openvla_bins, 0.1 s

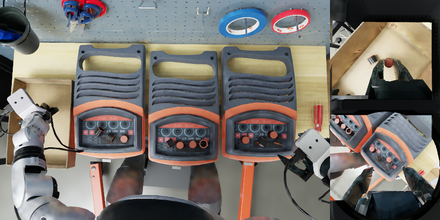R 312 91 685, -36 -28 89, 71 -70 6, 69. L -367 -5 829, -29 -30 91, 80 -60 6, 20. Camera 855, -2 -10 -99

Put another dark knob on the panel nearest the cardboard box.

128 128 128 128 128 128 219 127 127 118 128 128 136 46
